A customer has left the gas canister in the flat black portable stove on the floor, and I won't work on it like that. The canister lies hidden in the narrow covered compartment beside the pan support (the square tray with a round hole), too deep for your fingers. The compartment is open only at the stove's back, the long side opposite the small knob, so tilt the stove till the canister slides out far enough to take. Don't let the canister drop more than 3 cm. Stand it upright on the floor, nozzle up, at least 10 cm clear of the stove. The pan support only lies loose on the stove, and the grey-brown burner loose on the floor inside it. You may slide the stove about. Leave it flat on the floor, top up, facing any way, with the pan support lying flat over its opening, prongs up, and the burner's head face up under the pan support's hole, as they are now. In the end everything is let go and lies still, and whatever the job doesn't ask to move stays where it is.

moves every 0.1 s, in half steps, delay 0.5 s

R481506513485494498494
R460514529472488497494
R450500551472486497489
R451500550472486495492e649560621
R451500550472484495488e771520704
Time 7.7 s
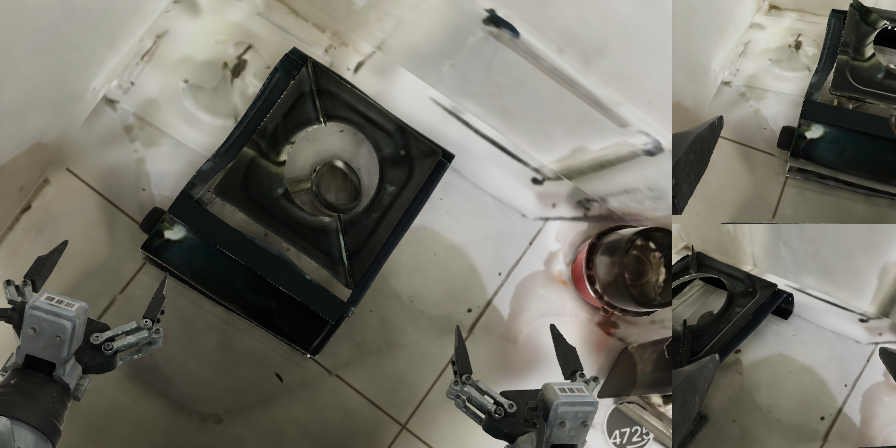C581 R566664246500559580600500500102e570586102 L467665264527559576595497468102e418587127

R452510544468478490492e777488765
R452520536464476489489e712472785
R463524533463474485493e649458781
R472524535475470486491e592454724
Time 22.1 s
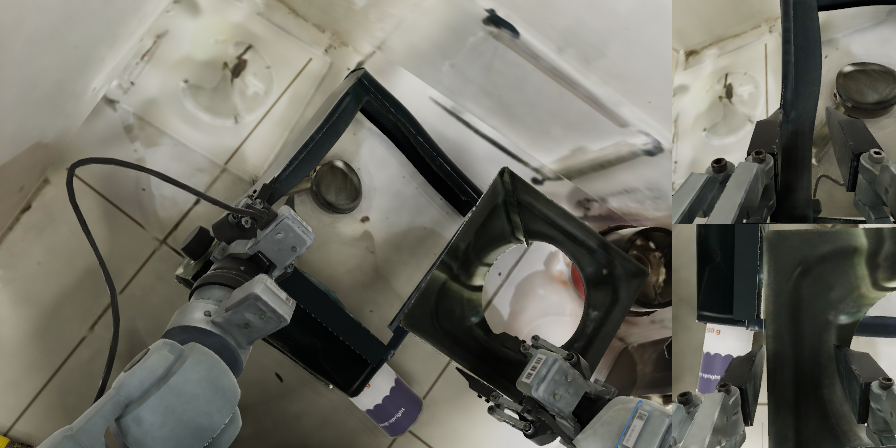C581 R558672236453582533557499582045e642546169 L506685285530567568572531438028e421616170

L466548520488498485490
L467546517488498487490
L473538514491498490490
L476530511494498493490
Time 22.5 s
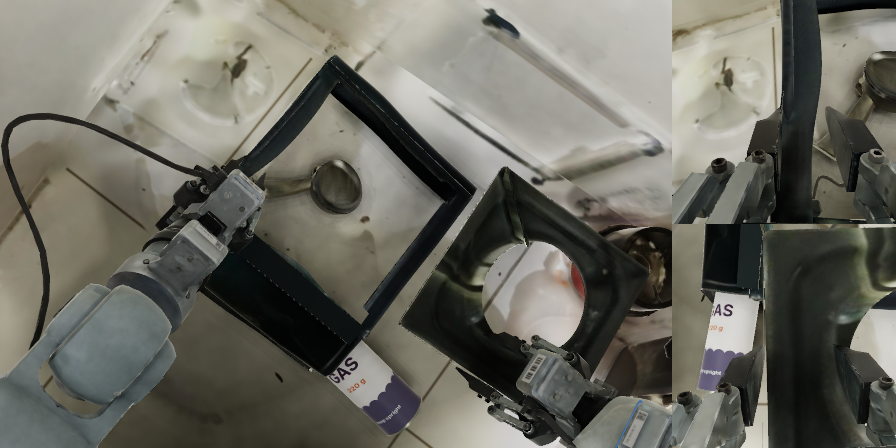C581 R558672236453582533557499582045e642546169 L498692292538568562575517436028e416615175

L480524501495498497490
L481518497
L481518493495498503528
L481518493495498503528
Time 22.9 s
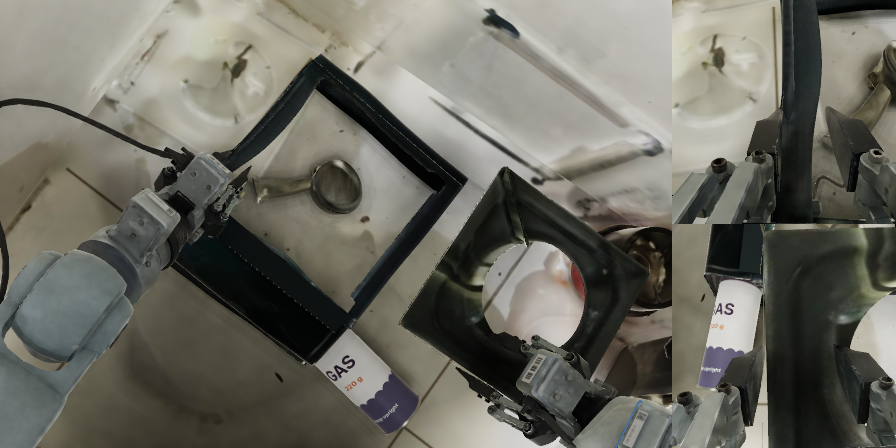C581 R558672236453582533557499582045e642546169 L495700295546568557576503435028e415615179

L484516494495500503524
L493508496498500501508
L499504496
L499504496
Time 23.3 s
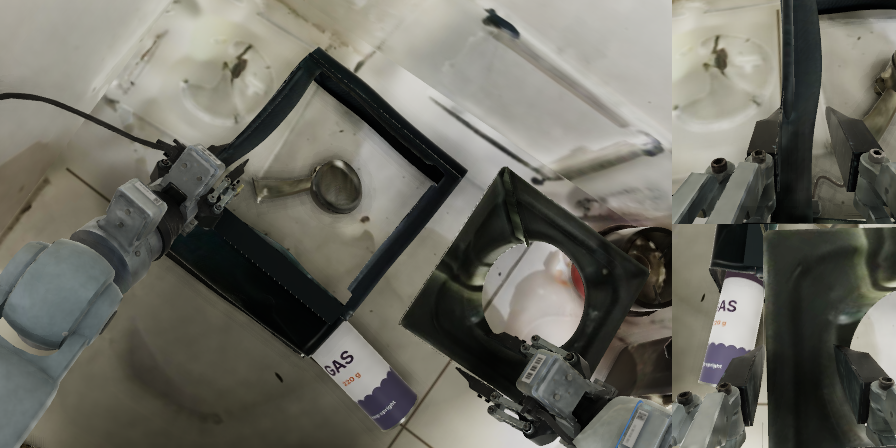C581 R558672236453582533557499582045e642546169 L494701297549566557576500435029e416615181

L499504496
L484474478
L468444459
L455428450502498499511
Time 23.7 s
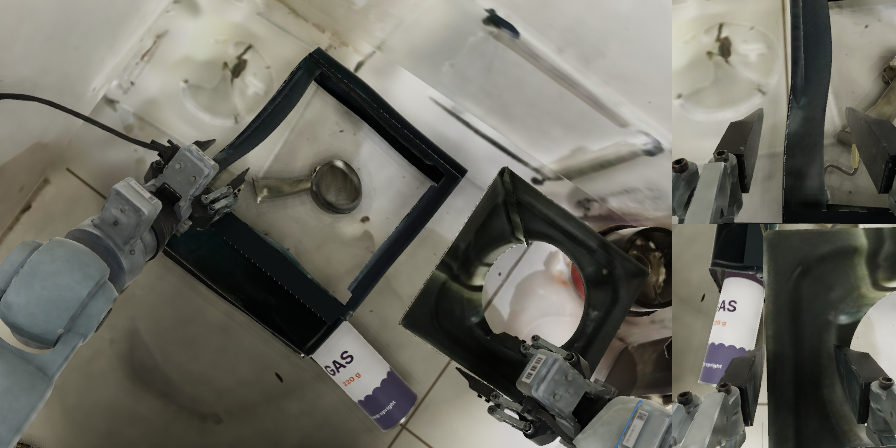C581 R558672236453582533557499582045e642546169 L492703296547568556577500436054e415615181

L457424449503496497511
L453426442505492497526
L449424441507490496521
L450426439507490494532
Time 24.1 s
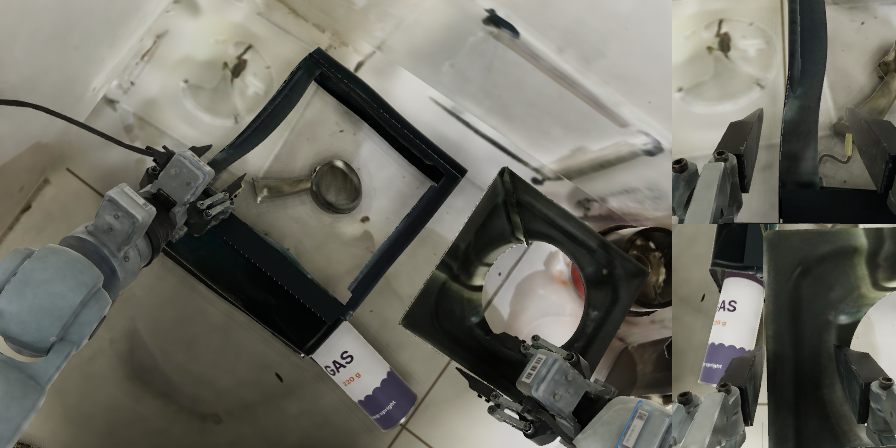C581 R558672236453582533557499582045e642546169 L490700293547568555577499436054e413613178

L449426441507490496522
L470454465504494499514
L492482488
L501496502
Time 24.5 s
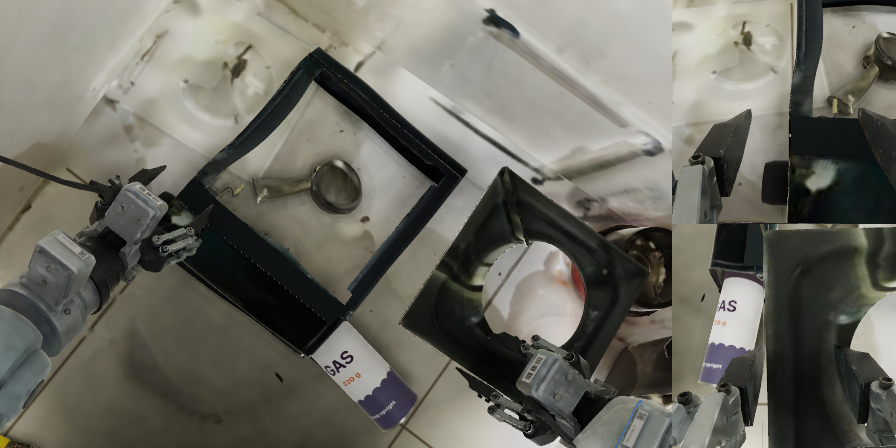C581 R558672236453582533557499582045e642546169 L480686283546566559580499439075e403604164

hold
hold
R478510518
R456518537502502499490
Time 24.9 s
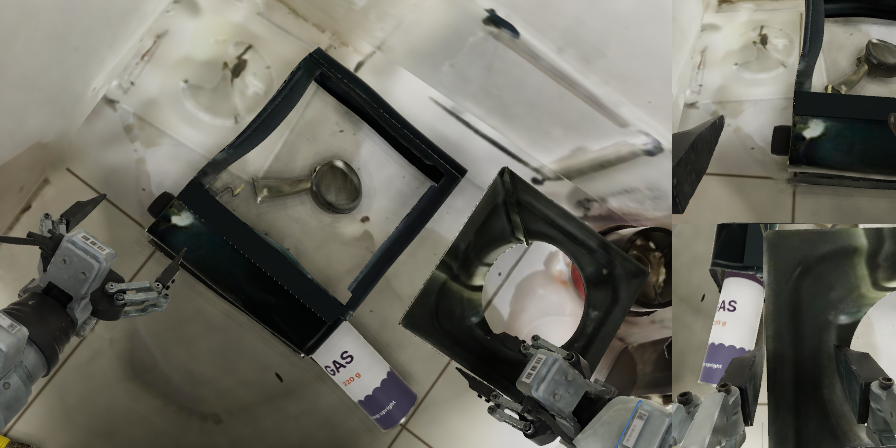C581 R558672236453582533557499582045e642546169 L472676274544563564583499444101e398593152

R444520546
R469516523
R471518522
R461524531499502498490
R443524540
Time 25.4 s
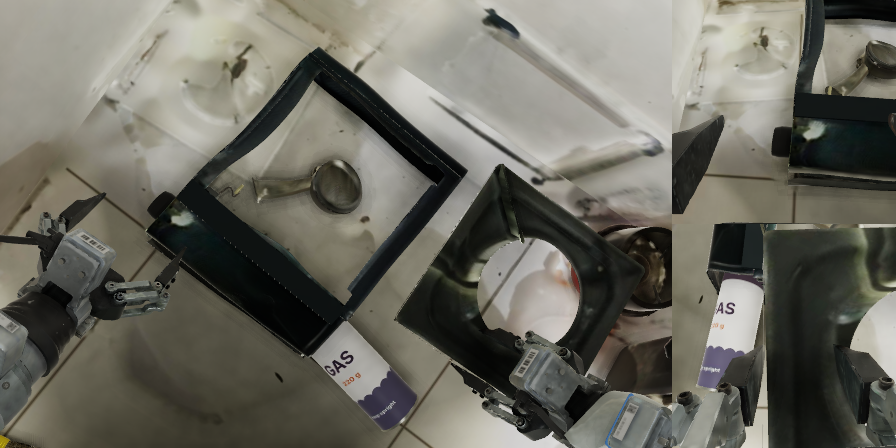C581 R555673239453582534557499582045e642548171 L472676274544563564583499444101e398593152

R468518519
R471520522500502500490
R461526531
R443526540502502499490e469558537
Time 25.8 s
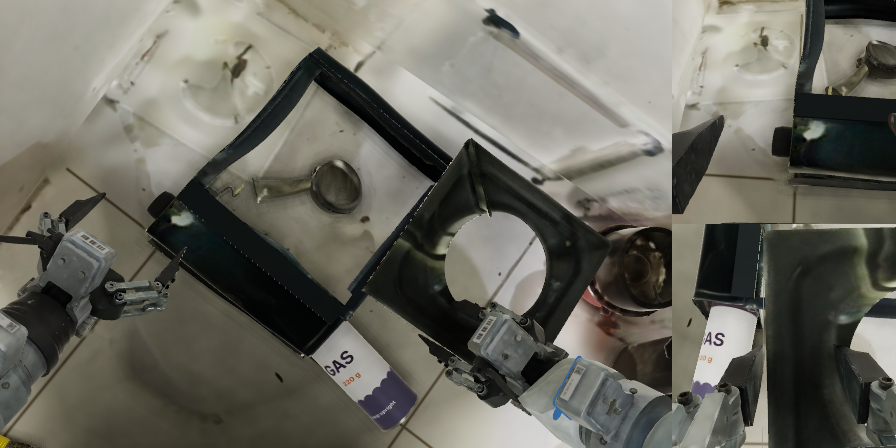C581 R547676246454581535558498582045e640556180 L472676274544563564583500444101e398593152

R471518522e481538515
R470520520
R461526531
R443526542500502500490
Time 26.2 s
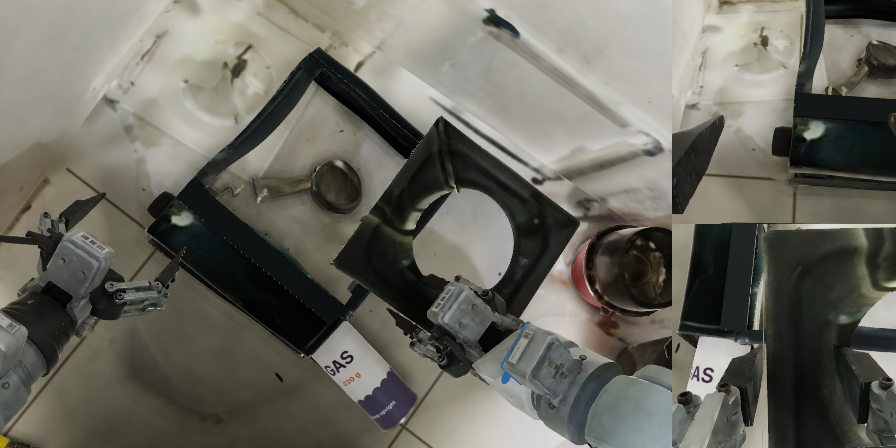C581 R539680253454581536558497581045e637563188 L472676274544563564583500444101e398593152

R471518522
R472522520
R462532529500502500490
R451528534
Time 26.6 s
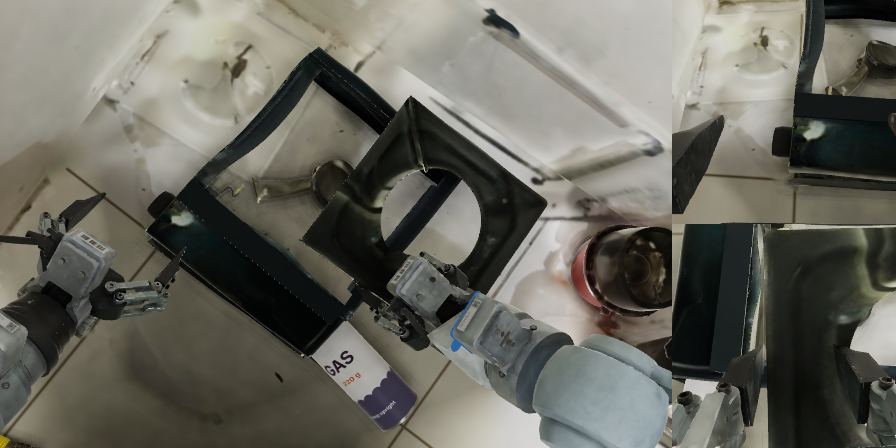C581 R531683260455581537559496581045e632571195 L472676274544563564583500444101e398593152

R462532527
R471534522
R474532517
R484522510
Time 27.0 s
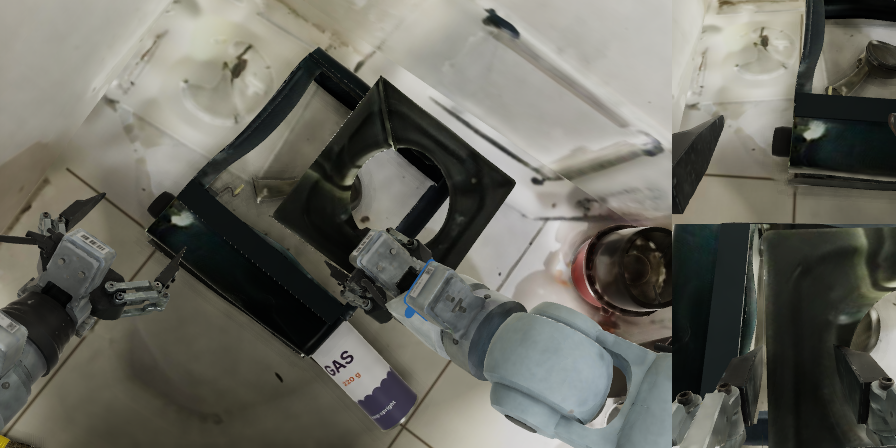C581 R522687267455581538560495580045e626578202 L472676274544563564583500444101e398593152

R489522505
R492524502
R490524501
R493520498
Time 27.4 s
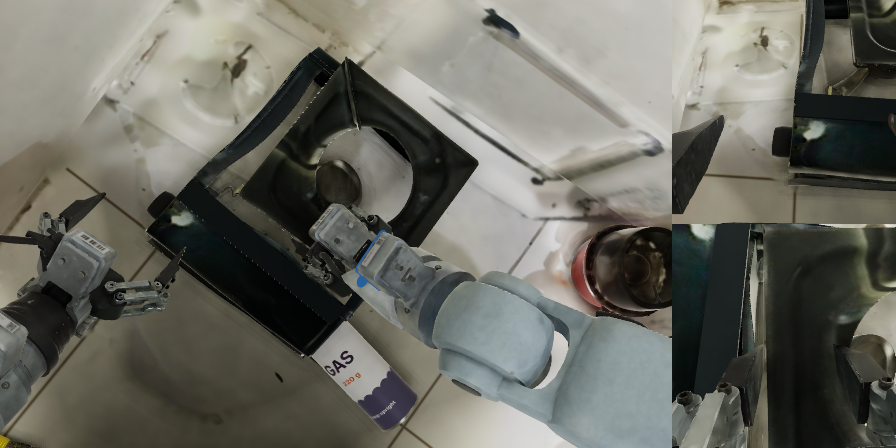C581 R514692273455580539560495580045e618584208 L472676274544563564583500444101e398593152

R493516496
R497518495
R496520493
R500522492
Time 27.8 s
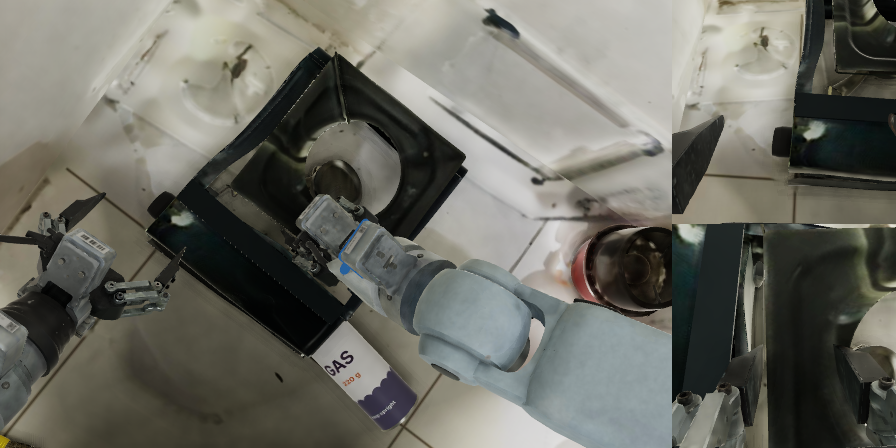C581 R511695276455581539560495580045e615587210 L472676274544563564583500444101e398593152

R499518490
R499512490
R501512487e497498505
R503512487498500499514
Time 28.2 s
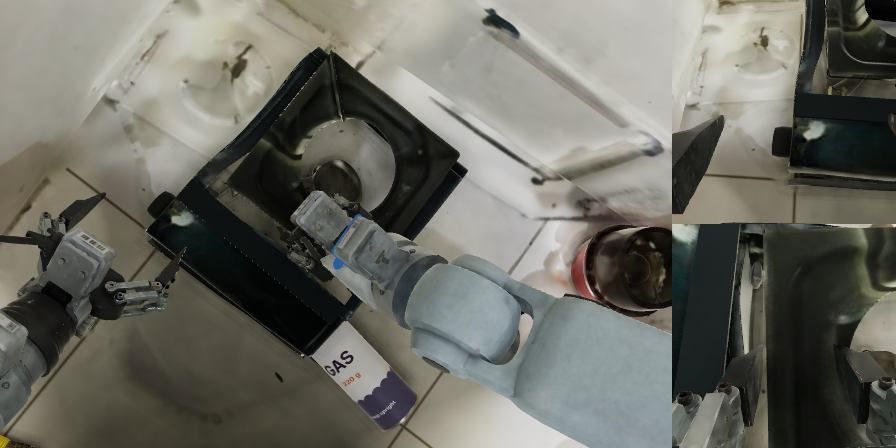C581 R510698277455580539560495580045e613588211 L472676274544563564583500444101e398593152

R505512486497500497512
R505512488498500499510
R498504494
R498504494
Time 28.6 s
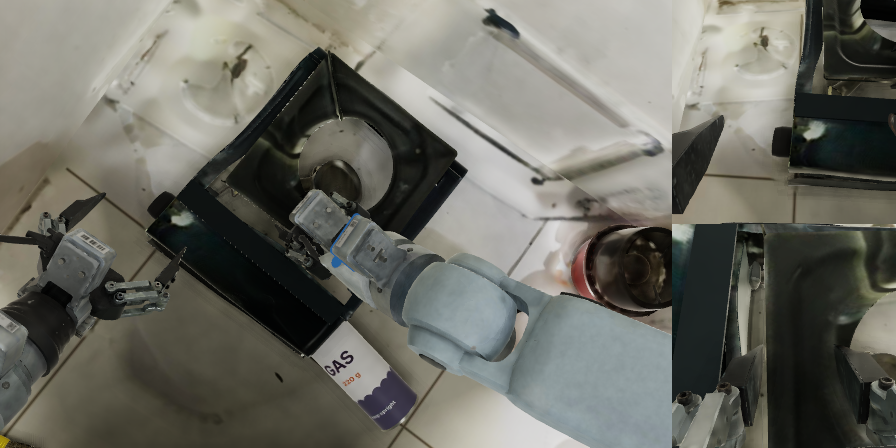C581 R510699277455580540560495580045e612589211 L472676274544563564583500444101e398593152

R501502496
hold
hold
hold
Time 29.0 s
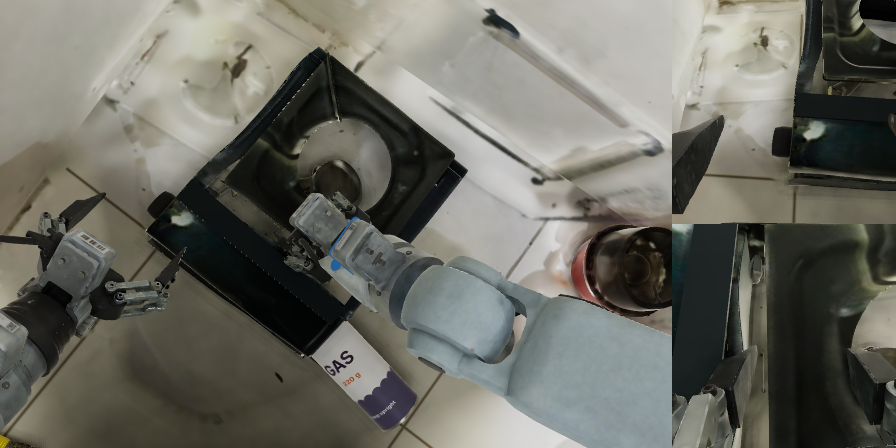C581 R510700276455581539560495580056e612589212 L472676274544563564583500444101e398593152

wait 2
R511474493
R524448487
R534426474502498499508
R536414465504498501508
R532432450502498501524
R525452446502498499520
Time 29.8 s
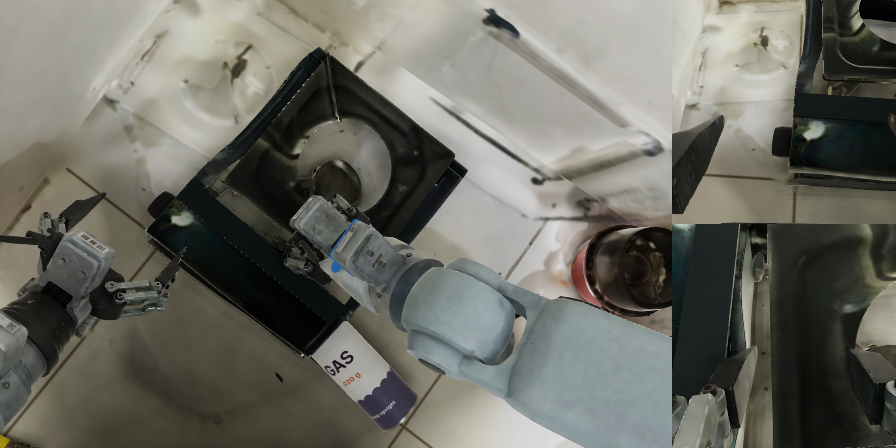C581 R511700275455581538560496580056e613588211 L472676274544563564583500444101e398593152

R524462444502500499514
R513476463
R513480457499498502520
R521474449500498500519
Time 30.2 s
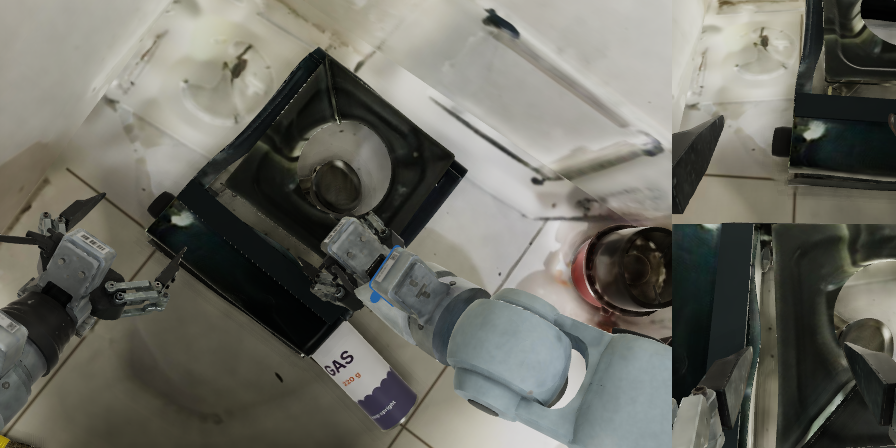C581 R518688267456581538561495579065e623581205 L472676274544563564583500444101e398593152

R532472435500500500514
R511480456
R502492483520462482500
R496496501541426466500
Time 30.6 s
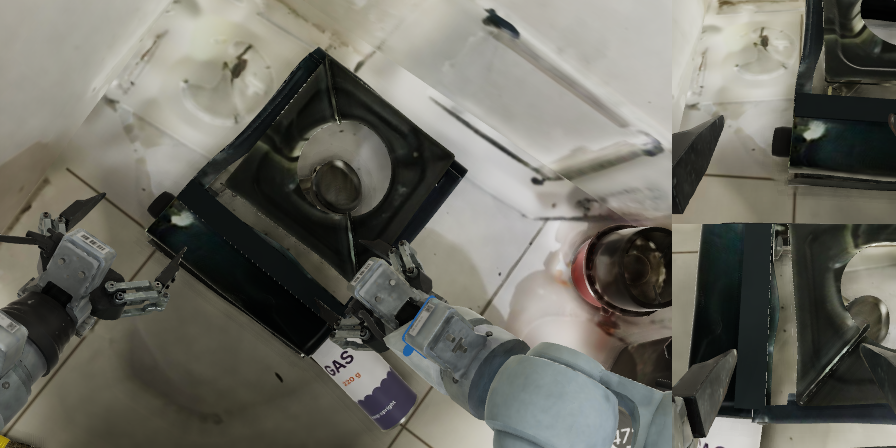C581 R523682258456581539561495579084e630575197 L472676274544563564583500444101e398593152

R500496506547414460500
R504498507547414458500
R503498505547414458500
R504498507549414458500e490470548
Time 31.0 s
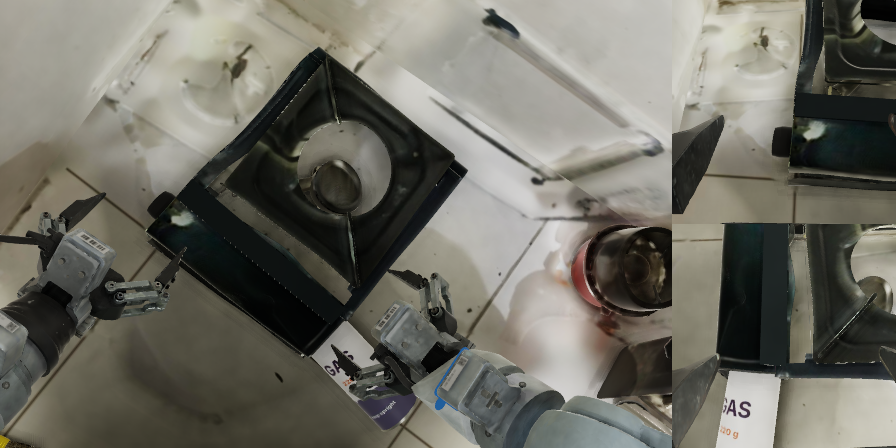C581 R527678249456581539556491582101e634569192 L472676274544563564583500444101e398593152

R503498505549414458500e488472547
R502498506547416460500
R502496508547414460500
R506498507547414458500
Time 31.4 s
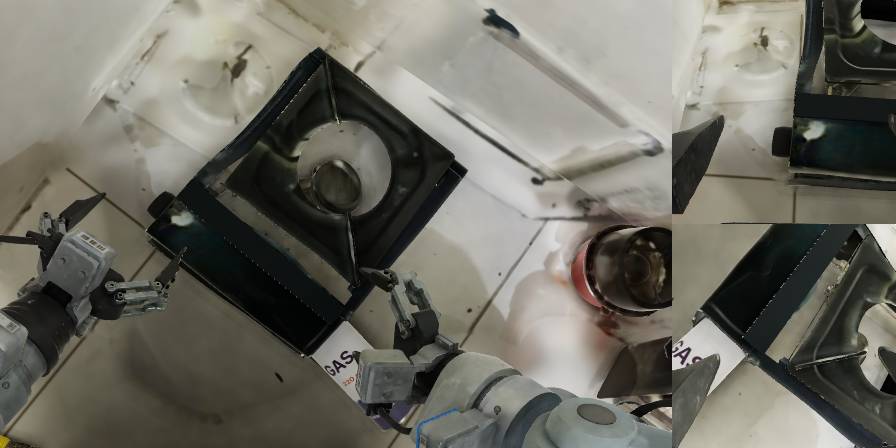C581 R527678248455580538493454589101e633564200 L472676274544563564583500444101e398593152

R506498507549414458500e471464560
R504498507549414458500e468466556
R506498507549416458500
R503496510549414458500
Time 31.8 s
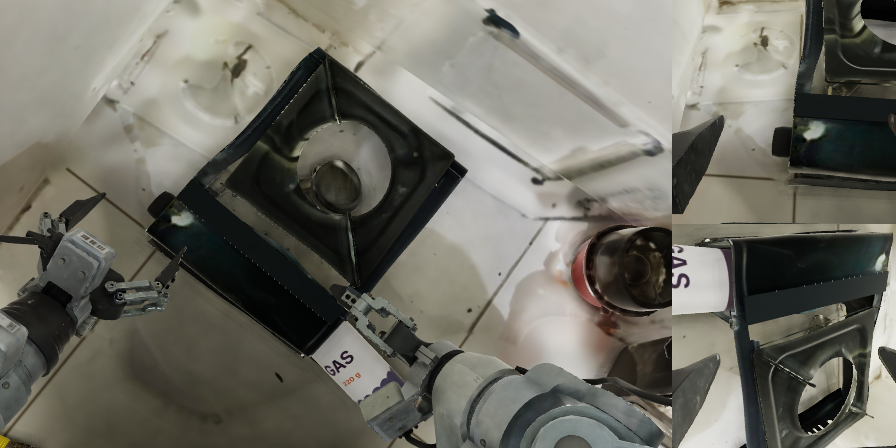C581 R526678247454580538433441544101e630558211 L472676274544563564583500444101e398593152

R506498507549414458500
R505498509549414458500
R509510495515452465500e449474547
R508522485485490469500e463488531
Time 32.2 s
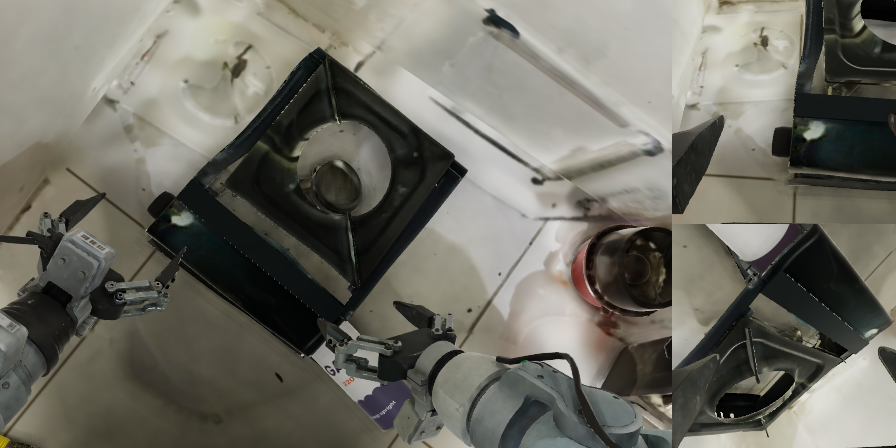C581 R527678247454581537411462474101e623551225 L472676274544563564583500444101e398593152

R497520482478504473500
R488518487479502475500
R492520486476504473500
R494524487478504473500
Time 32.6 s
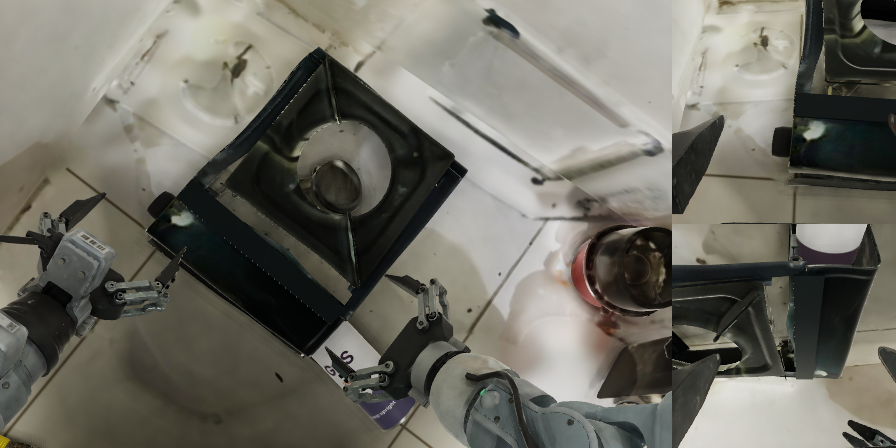C581 R528679246457583535437501422101e610544239 L472676274544563564583500444101e398593152

R494526485478504473500
R495528481476504473500
R493516498488502485500e488534501
R494514502490502486500e498542494
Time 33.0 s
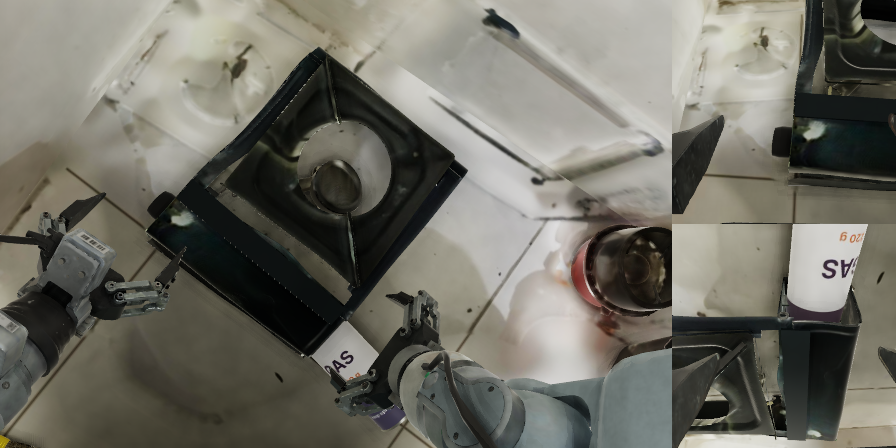C581 R530685240476595519437500422101e602544245 L472676274544563564583500444101e398593152

R499518488485506483500
R490518492488504485500
R497512503495502491500
R499510502496500493500e495524497
